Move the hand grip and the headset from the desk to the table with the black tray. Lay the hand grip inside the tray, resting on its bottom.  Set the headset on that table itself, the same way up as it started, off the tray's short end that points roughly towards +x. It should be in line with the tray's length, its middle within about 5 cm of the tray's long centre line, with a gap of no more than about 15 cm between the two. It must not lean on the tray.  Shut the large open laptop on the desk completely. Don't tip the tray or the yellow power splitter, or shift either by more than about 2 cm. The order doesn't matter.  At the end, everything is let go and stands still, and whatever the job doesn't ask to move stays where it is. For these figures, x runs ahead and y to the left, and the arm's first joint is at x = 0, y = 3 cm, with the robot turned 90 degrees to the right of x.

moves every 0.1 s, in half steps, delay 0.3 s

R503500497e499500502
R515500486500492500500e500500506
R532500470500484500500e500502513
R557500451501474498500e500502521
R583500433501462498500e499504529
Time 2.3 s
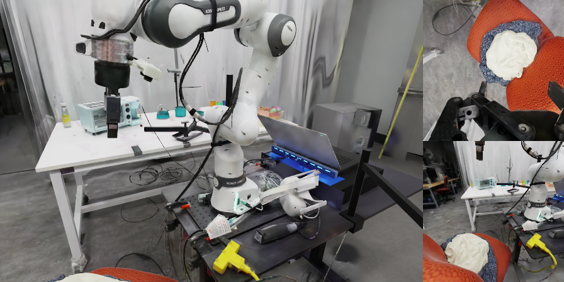C521 R437550392484599501538507408088e543486466

R608500420501452496500e499506537
R635500416503442497500e496508547
R660498415503434497500e496510555
R685498423504428495500e491512562
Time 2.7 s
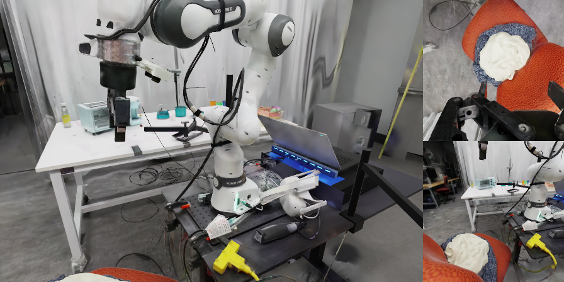C521 R446551383484599499552507415088e542486469

R707498434504420495500e485514569
R723498449504414493500e478514573
R738498466506408495500e468516576
R748500488506404495500e456516574
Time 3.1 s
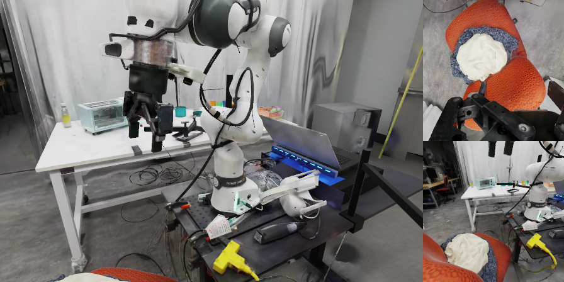C521 R470551368486599495577508437088e539487476

R756500511507400496500e446516575
R758502539507398496500e434518572
R754502565507396496500e423518566
R748502593507394496500e415520560
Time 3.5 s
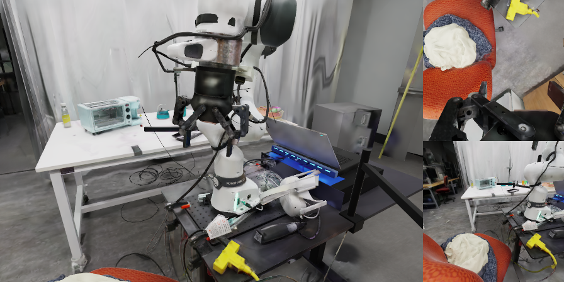C521 R507551361491599492598508480088e533488485

R736502618507392498500e407520551
R718502642507390498500e399520542
R697504663508392500500e393520530
R675504679508392500500e390520519
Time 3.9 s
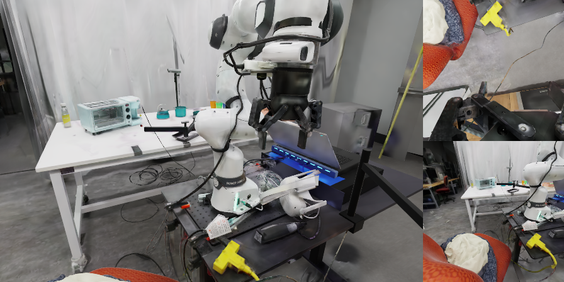C521 R546552370496600492594507532088e521490492

R651504691508394500500e389520508
R626506697508398500500e390520496
R597506701506402500500e391522486
R573506698506406500500e396522479
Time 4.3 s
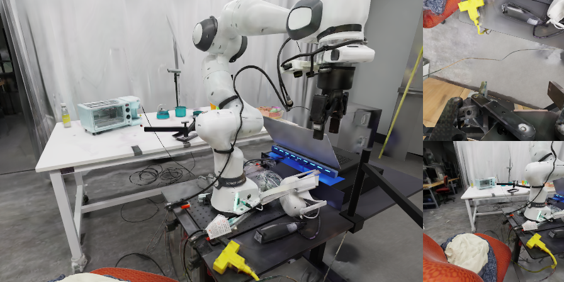C521 R577553394499600494564506577088e506492495

R550506693506410502500e402520470
R532504683506416502500e411520464
R515504670506422502500e420518461
R501504653506428502500e431516460
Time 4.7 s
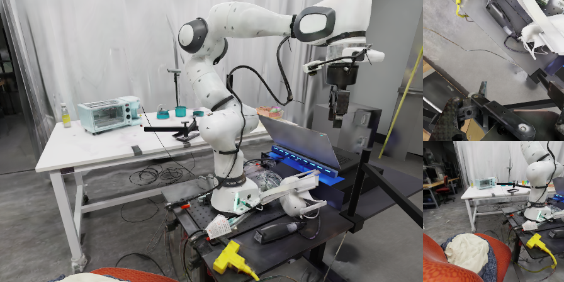C521 R592554423501600496521504598088e491494491

R492504636506436502500e439516460
R483504616506444502500e448514463
R481502595503454503500e459512469
R480502573503464503500e467510477
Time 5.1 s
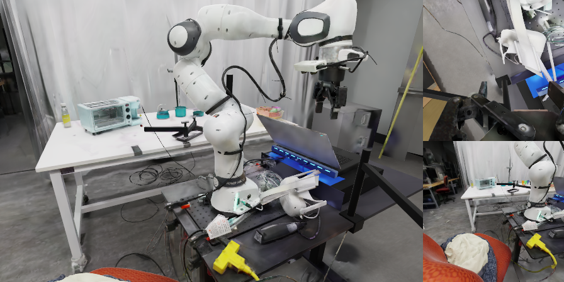C521 R596555447501600498484502599088e481496485

R482500551504476501500e477510487
R484500531504484501500e485508495
R486500517504492501500
R488498511504494501500
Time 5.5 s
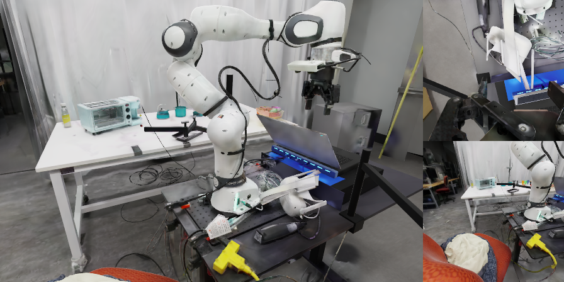C521 R594555458501600498465502594088e476497480

R489498509
R489498509
R489498509
R491496508
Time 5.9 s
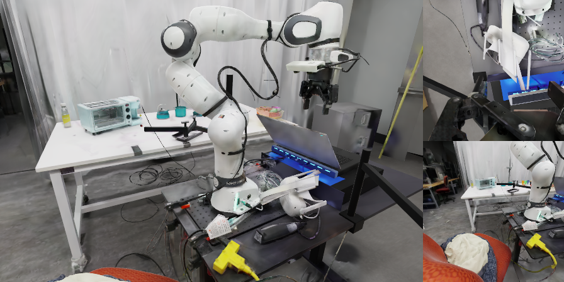C521 R594555459501600499463502593088e475497479

R493496504
R496498501
hold
hold
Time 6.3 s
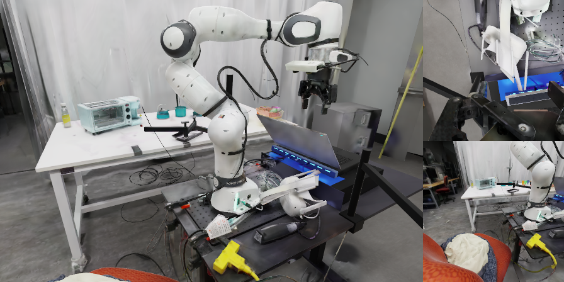C521 R593555461500600500462500592088e475497480

hold
hold
hold
hold
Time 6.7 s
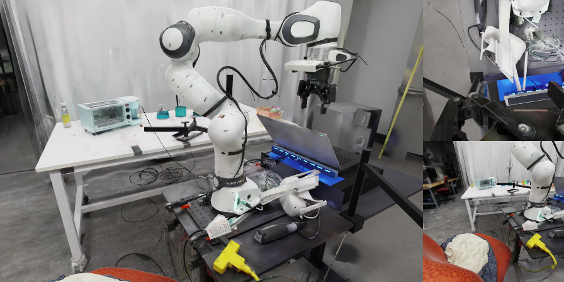C521 R593555461500600500461500592088e474498480

R503516509500496500460
R502532520500492500460
R504568543500482500460
R507598565498474499460
R509624574497472497460
R509636574495472496460
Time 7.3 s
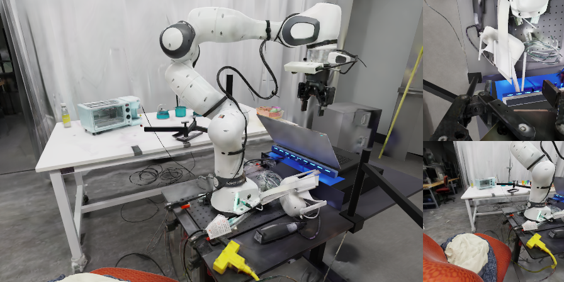C521 R592558462499600502459498591066e474498480

R517624555495480496460
R524608539497486497463
R542564534499492498472
R555528538501496498482
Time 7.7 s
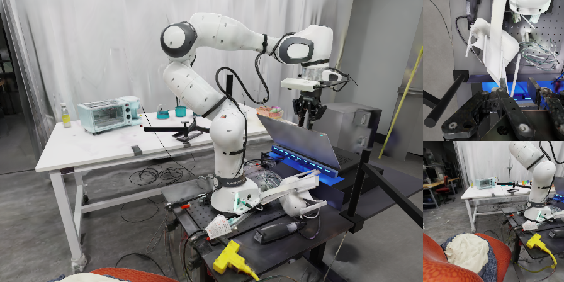C521 R592576473499600501447499585028e473498478

R566498543501496498491
R573482549
R587464558
R598454563
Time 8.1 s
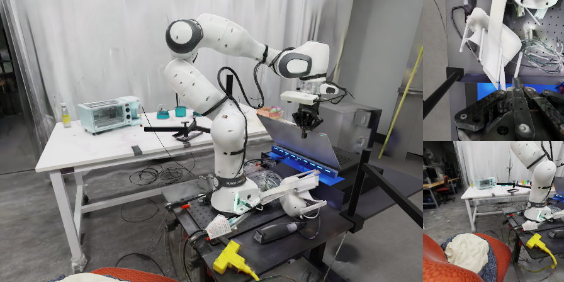C521 R596583476500600500445500583000e478495477

R610450571
R625448582
R639452593502502494500
R645460599506502494500
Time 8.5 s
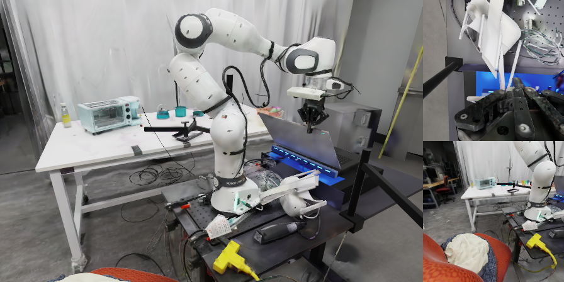C521 R604578482500600500444500583000e486491477

R654472604510502486500
R663480609515502479500
R667494612515502477500
R665504611516502476500
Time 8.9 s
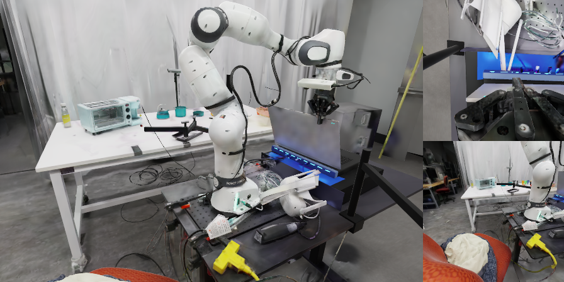C521 R619571491503600501444500583000e499486475

R660518612517502478500
R660528612517502478500
R655546610517502480500
R651558609518502482500
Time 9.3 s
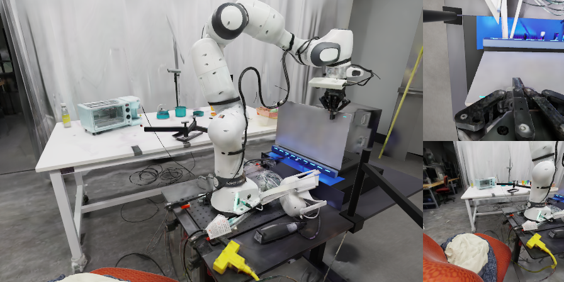C521 R635571502512599507444501583000e512483472

R643576607517502484500
R635588604519502487500
R625602603517502491500
R613614602517502493500
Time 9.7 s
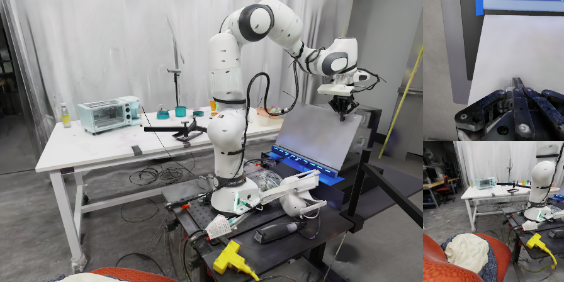C521 R653577513522597510444504583000e530483467

R595616592514500494500
R581614583512500495500
R565610574509500497500
R553604566507502498500
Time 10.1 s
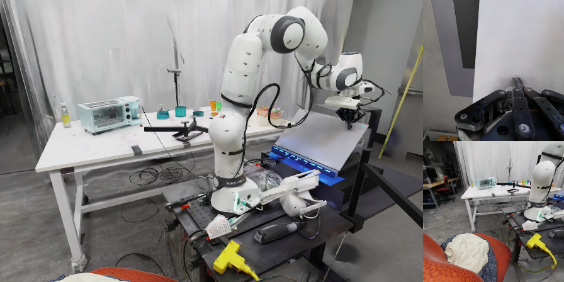C521 R668590521527595514444503583000e552489460

R544600562507502498500
R539598558
R532582554
R525568547
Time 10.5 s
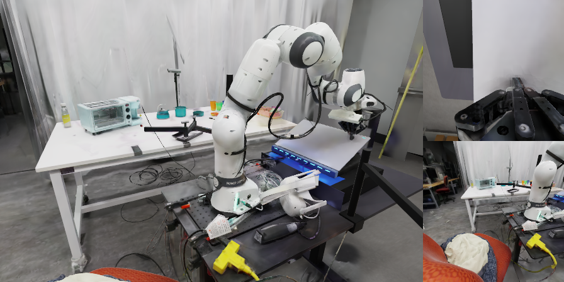C521 R677605526527595517445501583000e566497459

R520552544
R517542541
R514536538
R512536537e530532505
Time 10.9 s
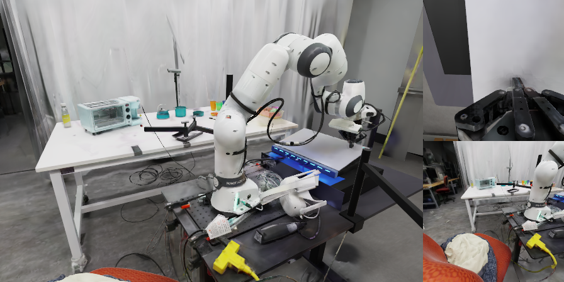C521 R680617529526595518445499583000e574504460

R510536536e530534503
R508538536
R508540536
R506538535
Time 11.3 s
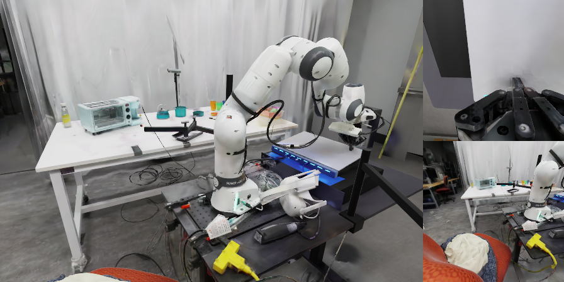C521 R681620529527595518445500583000e576506460

R506530535
R505524533
R505518531
R505514531
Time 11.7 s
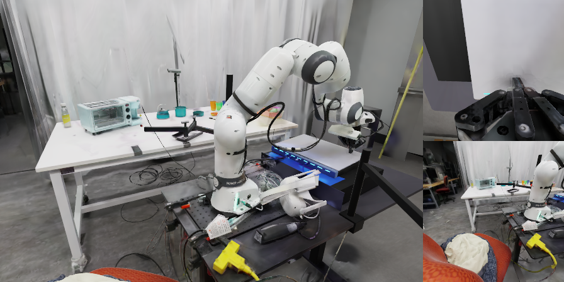C521 R681624530527595518445500583000e578508460

R503512530
R503512530
R502512528
R501510523
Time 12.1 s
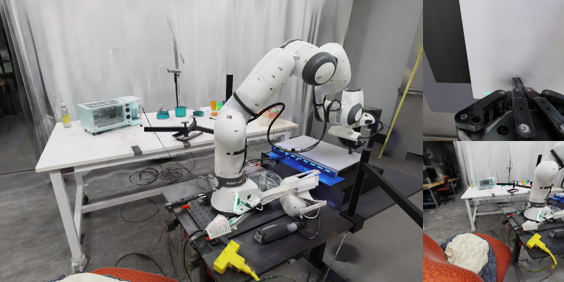C521 R681625530527595518445500583000e579509460

R500508515
R498508508
R499508504
R498508501
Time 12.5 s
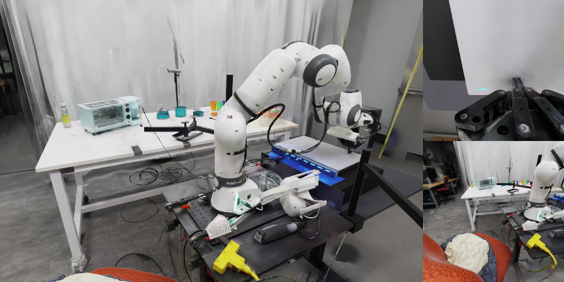C521 R682625533529594519445500584000e580510461

R494488498498500501540
R489468495498500501540
R479424485498500501540
R470380476497500503540
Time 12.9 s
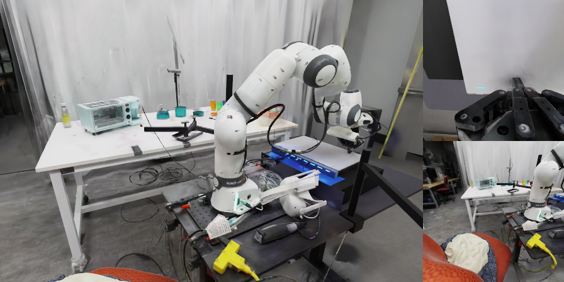C521 R682625533529594519445499584002e580510461

R436348443495512511540
R402336411492520519540
R362358378487530528540
R334384359486538533540
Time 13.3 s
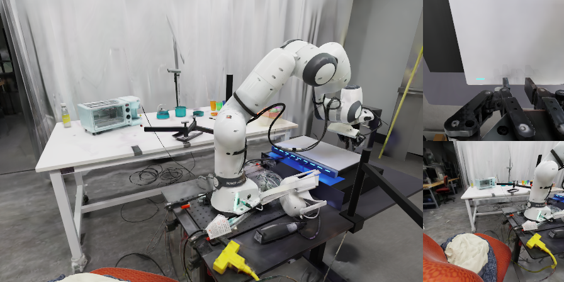C521 R683618534529593521447498584034e577507459

R317408346483544536532
R311422344482548538522
R310428341482550538513
R313430345484552537500
